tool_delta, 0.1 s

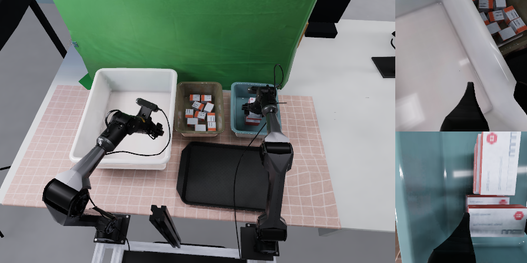R 278 943 653, 2 97 23, 100 0 -9, 67. L -168 815 500, 24 86 46, 89 -1 -45, 54. Camera 1029, 1 86 51, 100 -1 0

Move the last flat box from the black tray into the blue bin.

R499499521499501500485 L500500500500500500501
